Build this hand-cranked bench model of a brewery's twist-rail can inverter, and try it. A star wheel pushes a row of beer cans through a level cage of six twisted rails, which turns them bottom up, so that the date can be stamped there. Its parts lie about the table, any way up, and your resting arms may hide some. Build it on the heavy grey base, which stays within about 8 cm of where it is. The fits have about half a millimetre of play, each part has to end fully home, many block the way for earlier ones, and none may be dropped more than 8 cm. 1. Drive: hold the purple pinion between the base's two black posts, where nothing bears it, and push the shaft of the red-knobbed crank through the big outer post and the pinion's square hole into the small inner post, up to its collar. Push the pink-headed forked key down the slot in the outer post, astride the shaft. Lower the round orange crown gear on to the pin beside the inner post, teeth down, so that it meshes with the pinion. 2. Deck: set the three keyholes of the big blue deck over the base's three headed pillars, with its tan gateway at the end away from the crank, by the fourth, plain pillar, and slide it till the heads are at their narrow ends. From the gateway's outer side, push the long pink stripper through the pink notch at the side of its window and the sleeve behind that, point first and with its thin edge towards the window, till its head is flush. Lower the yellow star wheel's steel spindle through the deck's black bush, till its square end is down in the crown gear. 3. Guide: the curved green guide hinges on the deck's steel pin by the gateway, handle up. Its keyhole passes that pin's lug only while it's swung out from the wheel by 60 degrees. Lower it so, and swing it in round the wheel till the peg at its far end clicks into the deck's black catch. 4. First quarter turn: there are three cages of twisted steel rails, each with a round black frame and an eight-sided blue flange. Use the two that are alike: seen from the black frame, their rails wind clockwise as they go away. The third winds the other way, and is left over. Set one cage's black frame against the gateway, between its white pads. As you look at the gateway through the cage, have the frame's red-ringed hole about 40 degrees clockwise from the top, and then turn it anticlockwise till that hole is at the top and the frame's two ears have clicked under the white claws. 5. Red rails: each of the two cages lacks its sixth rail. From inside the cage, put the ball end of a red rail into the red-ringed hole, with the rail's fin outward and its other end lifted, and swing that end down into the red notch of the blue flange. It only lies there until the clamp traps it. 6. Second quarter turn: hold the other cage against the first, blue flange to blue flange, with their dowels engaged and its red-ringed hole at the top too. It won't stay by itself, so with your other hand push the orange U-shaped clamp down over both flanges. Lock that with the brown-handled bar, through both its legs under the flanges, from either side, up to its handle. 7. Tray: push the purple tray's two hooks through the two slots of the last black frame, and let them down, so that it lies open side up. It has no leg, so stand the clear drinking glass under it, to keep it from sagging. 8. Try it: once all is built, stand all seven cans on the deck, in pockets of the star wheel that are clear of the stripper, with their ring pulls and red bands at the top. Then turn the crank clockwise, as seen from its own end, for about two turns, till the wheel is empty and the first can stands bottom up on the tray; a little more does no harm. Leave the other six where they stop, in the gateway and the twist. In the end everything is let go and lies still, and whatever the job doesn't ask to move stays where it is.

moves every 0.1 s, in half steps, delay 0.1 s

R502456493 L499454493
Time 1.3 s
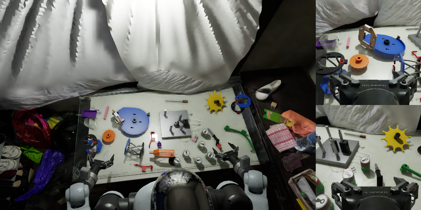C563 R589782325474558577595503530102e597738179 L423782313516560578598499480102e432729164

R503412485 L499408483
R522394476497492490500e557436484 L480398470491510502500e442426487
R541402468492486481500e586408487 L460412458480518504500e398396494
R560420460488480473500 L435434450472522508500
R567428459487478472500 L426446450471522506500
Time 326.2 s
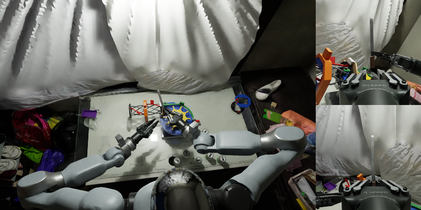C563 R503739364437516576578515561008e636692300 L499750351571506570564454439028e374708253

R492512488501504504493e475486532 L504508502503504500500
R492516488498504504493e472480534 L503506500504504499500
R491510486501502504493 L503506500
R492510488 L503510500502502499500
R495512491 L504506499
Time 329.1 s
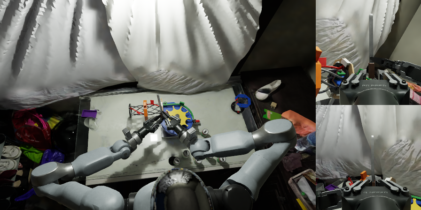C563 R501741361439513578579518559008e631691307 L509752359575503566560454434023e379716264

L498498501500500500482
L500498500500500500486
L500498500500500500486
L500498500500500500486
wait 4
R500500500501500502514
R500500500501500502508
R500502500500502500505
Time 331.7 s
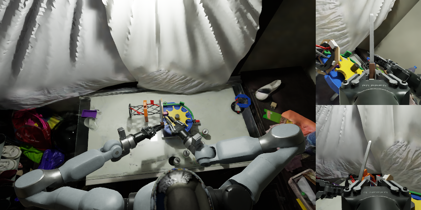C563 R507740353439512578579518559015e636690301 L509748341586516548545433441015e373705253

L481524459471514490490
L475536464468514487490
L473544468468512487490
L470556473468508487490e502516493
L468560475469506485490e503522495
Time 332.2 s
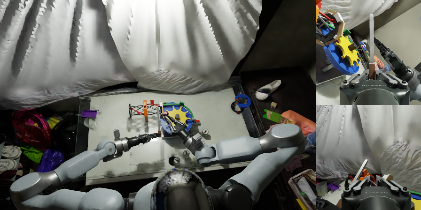C563 R507740353439512579579518558015e636690301 L504755330594516531529414457015e373703250

L466566482470504483490
L464568486471504485490
L472556492479502491490
L472556498482500491490
L472560495480500486490
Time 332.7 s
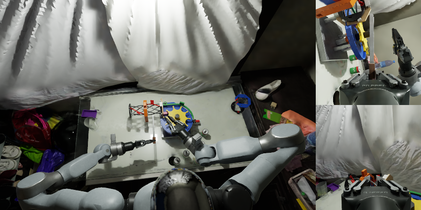C563 R507740353439512579579518558015e636690301 L497769326597509524515404477015e374709251

L468572493480500488490
L477548498488500495490
L483536501492498496490
L485532497489500493490
L485538494488500495490
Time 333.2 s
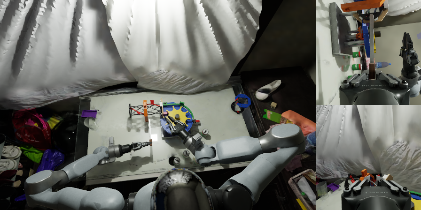C563 R507740353439512579579518558015e636690301 L492779325597503523506401489015e376715254

L486532499492498496490
L489526496495500497490
L492522496495500497490
L493518498494500500490
L495516497494500500490
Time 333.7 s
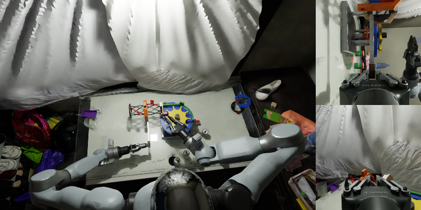C563 R507740353439512579579518558015e636690301 L489785324597501523502400495015e377719256

L495514497496500498490
L496516495495500497490
L495516497
L497510497
L499506496
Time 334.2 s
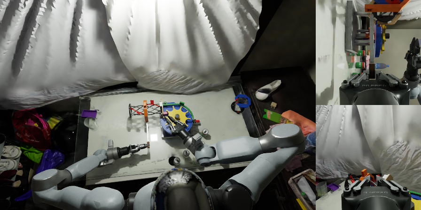C563 R507740353439512579579518558015e636690301 L488788324597500524501400498015e378721257

L502504496
L502504496
L500502497
L500502497
L500502497
L500504497
L500504497
L500502497
L502502496
L500502497
hold
L502502496
L502502496
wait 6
L498502504
L498504510502504499490
L496506514
L494504515
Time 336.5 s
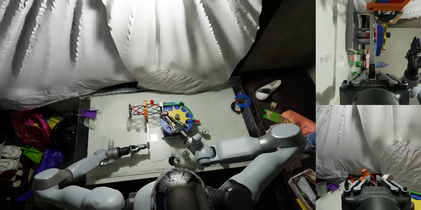C563 R507740353439512579579518558015e636690301 L488789325598499522500400498015e379722258

L496502508
L498498504
L498498504
L497498505
L497498505
L498498504
L498498504
L498498504
L498498504
L498498504
L498500504
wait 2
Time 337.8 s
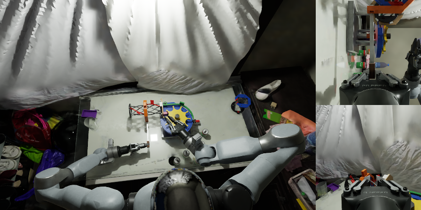C563 R507740353439512579579518558015e636690301 L488789326598500522500400498015e379722259

hold
L498498501
L497498500
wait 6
L501500504
L501500507501502502490
L499500511
L500500513
L500502513
L499502514
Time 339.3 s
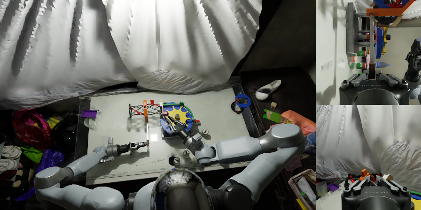C563 R507740353439512579579518558015e636690301 L487789327598500521501400498015e380722260

L500500516
L500498513e503494516
L502498514e503492519
L500500513
L500500516500498500490
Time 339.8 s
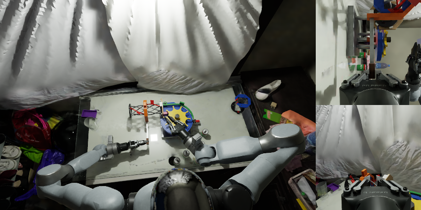C563 R507740353439512579579518558015e636690301 L487789330598501521501400497015e380722262

L501500510
L501500510
L499500514
L499500517
L499500511e504494517
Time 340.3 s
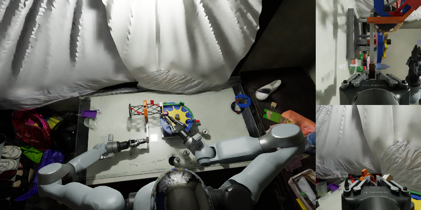C563 R507740353439512579579518558015e636690301 L487789333598501521501400498015e381722264

L499500511e504492520
L500502513
L500500516
L499500508
L498500510
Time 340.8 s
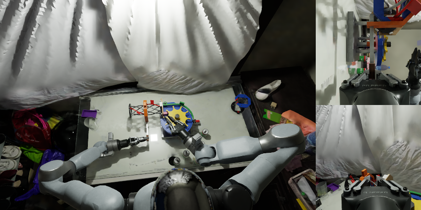C563 R507740353439512579579518558015e636690301 L487789336598501521501400497015e382721267

L499500514
L499500517
L499500517e507494520
L499500517e507492523
L499502514
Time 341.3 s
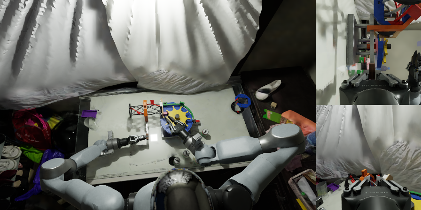C563 R507740353439512579579518558015e636690301 L486789338598501521501400498015e382721269

L501500510
L499500511
L499500514
L499500517
L499500511e504492517
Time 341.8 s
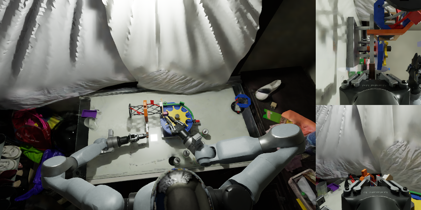C563 R507740353439512579579518558015e636690301 L486789341598501521501400498015e384721272

L499500511e505490519
L499500511
L499500514
L499500517
L499500517
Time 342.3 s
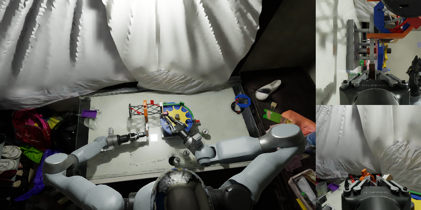C563 R507740353439512579579518558015e636690301 L486789344598501521501400498015e384720274

L499500517
L499500511e505492519
L499500511e507490520
L498500513
L497500515
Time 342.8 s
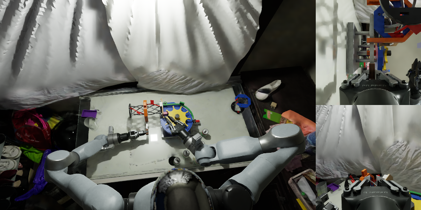C563 R507740353439512579579518558015e636690301 L486789346598501521501400498015e386719278

L499500517
L499500517
L499500517
L499500511e507492518
L498500513e508490519
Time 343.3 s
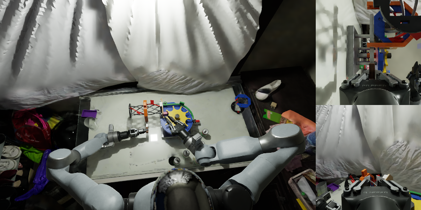C563 R507740353439512579579518558015e636690301 L486789350598500522501400498015e387720280

L498500513
L497500515
L499500511
L498500507
hold
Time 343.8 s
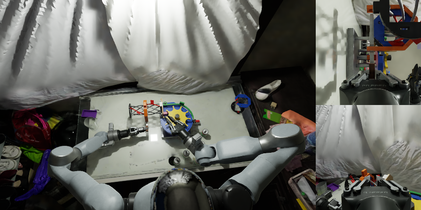C563 R507740353439512579579518558015e636690301 L486789352598501521501400498015e389719282

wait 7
L500500506
L499500511
L499500514
L499500514
L498500513
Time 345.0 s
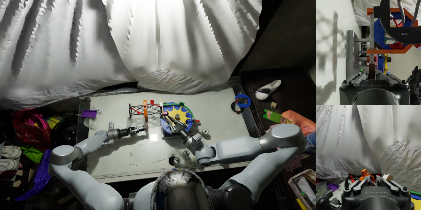C563 R507740353439512579579518558015e636690301 L485789354598500522501400498015e389719284

L496500514e511494519
L498500513e511492519
L499502511
L499502511
L498500513
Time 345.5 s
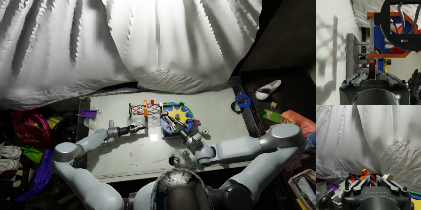C563 R507740353439512579579518558015e636690301 L485789357598500522501400498015e391718287

L498500510
L498500510
L498500513
L499502514500502500490e514496520
L497502515e514496520
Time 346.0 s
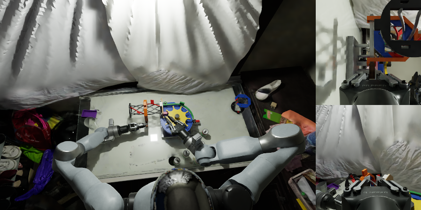C563 R507740353439512579579518558015e636690301 L485789359598500521501400498015e393719288

L496502514
L498500507
L498502504
L498502504
L498500504
L498500504
L498500504
L498500504
L498500504
L498500504501498502514
L498500504501498502508
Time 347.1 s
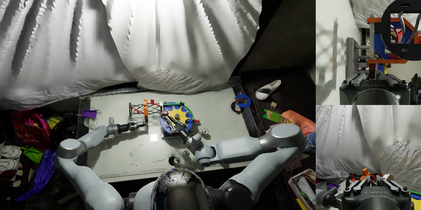C563 R507740353439512579579518558015e636690301 L485789361598500520501400498015e395719291

L498500501500498500505
L503502497
L503502497
L503502495
L474502488
L448502481
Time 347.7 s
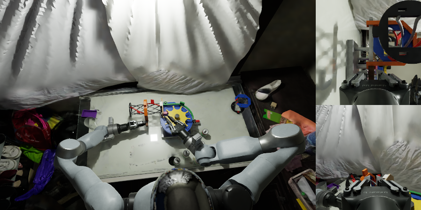C563 R507740353439512579579518558015e636690301 L483789362598500522500400497022e393717290

L439494468502504512500
L450480456504508520500
L469470463504506515500
L479464450505510519540
L475456430509516529540
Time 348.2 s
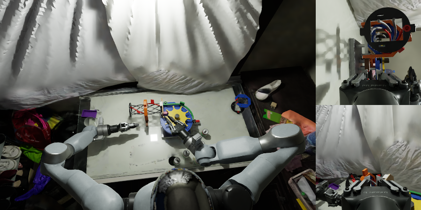C563 R507740353439512579579518558015e636690301 L470785352598514517515401494031e384706279

L462442440510514531540
L468450443509514532533
L463462456509514532521
L456466466509512532510
L451478476508512535500
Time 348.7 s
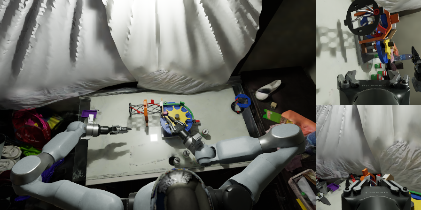C563 R507740353439512579579518558015e636690301 L457774342590542510543411482083e375688263

L446484480507512536500e509398495
L440490485508510538500
L434492490508510538500
L435496495505510537500e521422503
L432500503505508537500e525424508
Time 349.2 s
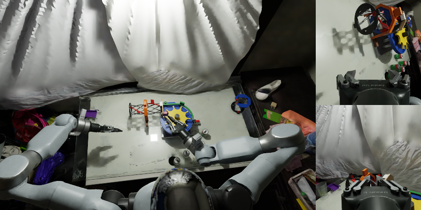C563 R507740353439512579579518558015e636690301 L440771340573569506567431472083e377668260

L430504507507508536500
L428508508507508536500
L457504505504504523500e526454515
L458506509504504520500e533448527
L439514512503506529500
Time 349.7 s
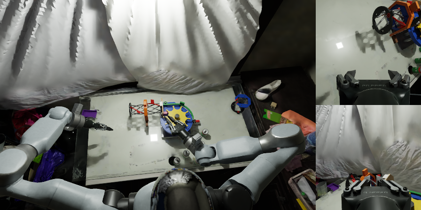C563 R507740353439512579579518558015e636690301 L426771343554584508580451466083e382655262

L446512514502506524500
L449512520504506523500
L440518525505506525500e535468538
L441516526505506525500e538468542
L437520524503504526500
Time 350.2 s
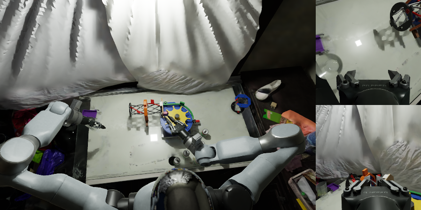C563 R507740353439512579579518558015e636690301 L411774349536593509587471460083e389647269

L435522526503504526500
L439520528504506523500
L463512521502504514500
L469512516502502512500
L467512517503504513500
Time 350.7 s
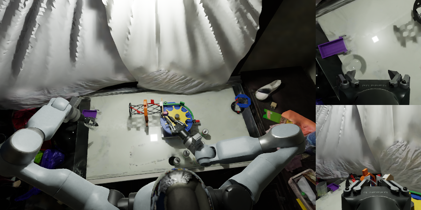C563 R507740353439512579579518558015e636690301 L398778355519598512590488457083e393645275

L470512515503504513500e517496523
L476510512501504510500e517496520
L480508507499502508500
L481508505501502507500
L488506505500502506500
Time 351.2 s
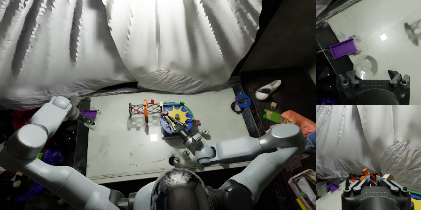C563 R507740353439512579579518558015e636690301 L391779359510599513589497455083e396645279

L488508505500502506500
L488506505501502507500
L488506505501502504500
L491506502500502503500
L494504500
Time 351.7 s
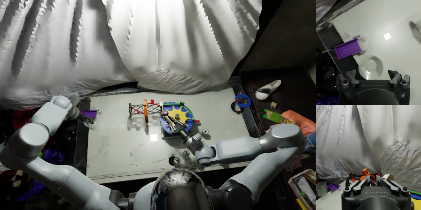C563 R507740353439512579579518558015e636690301 L388780360507599514589500455083e396646280

hold
hold
hold
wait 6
L503520503
L505534506
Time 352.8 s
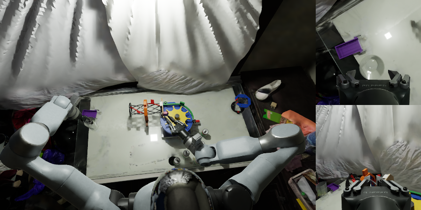C563 R507740353439512579579518558015e636690301 L388782360506599514589501454083e396647281

L504530505501500502500
L501520507
L504520505
L503520503
L501514504
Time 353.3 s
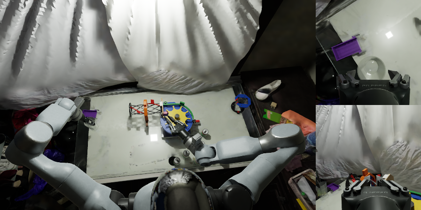C563 R507740353439512579579518558015e636690301 L389788361505599514589502454083e396650284

L500512506
L500512506
L498512504
L501510504
L500506503
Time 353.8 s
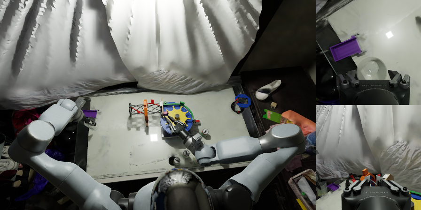C563 R507740353439512579579518558015e636690301 L389791362505599514589502454083e396652286

hold
L498498504500498500460
L500498503500498500460
L498498501500500500460
L498498501502500499460
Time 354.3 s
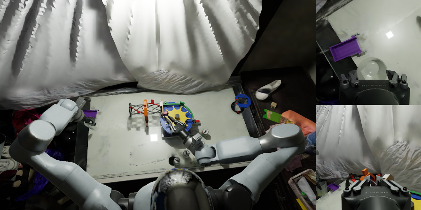C563 R507740353439512579579518558015e636690301 L389792362505599514589502454073e396652286

L498500501502500499460
hold
hold
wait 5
L503472500
L504446502
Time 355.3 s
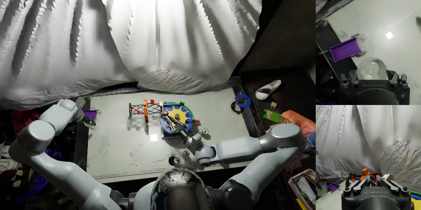C563 R507740353439512579579518558015e636690301 L389791361505599514589501454073e397651286

L534456516501510502490
L562484521501518502490
L574498519500518500490
L569500520500518500490
L571502522501520502490
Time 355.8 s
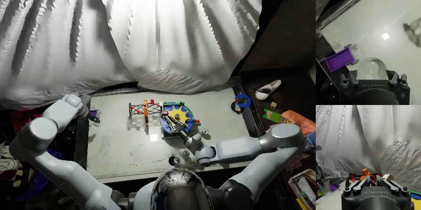C563 R507740353439512579579518558015e636690301 L401785366506599514583503444073e401647288

L573504522501520502490
L572504520500518500490
L573502522500520500490e545494538
L572502523500520500490e549492537
L571502522499518498490
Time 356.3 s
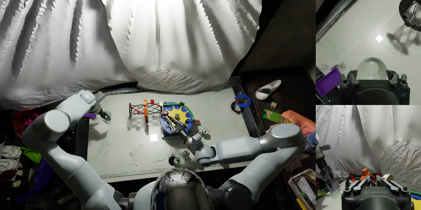C563 R507740353439512579579518558015e636690301 L419786371508599513571504430073e409646295

L569504520499518498490
L566502523500518500490
L543500516500512500490
L533500514500510500490
L533500514500510500490
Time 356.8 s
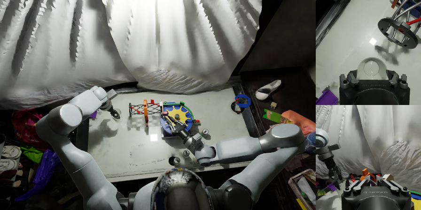C563 R507740353439512579579518558015e636690301 L431787375510599511563502422073e417647301

L539498515500510497490
L527498511499508498490
L521498509e526498512
L521498509500504500490e525496511
L515498508500504500490
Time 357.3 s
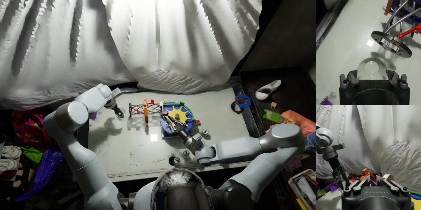C563 R507740353439512579579518558015e636690301 L439787377511599509557501418073e421647304

L511500507500504500490
L514500507
L516500507502504499490
L515498506
L508498504
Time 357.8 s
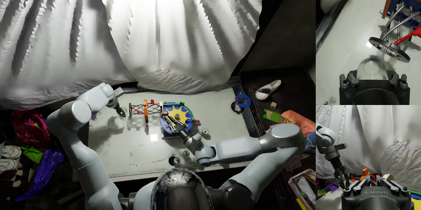C563 R507740353439512579579518558015e636690301 L441787378512599509555501417073e423648306

L504498502
L504498502
L504498502
L504498502
L504498502
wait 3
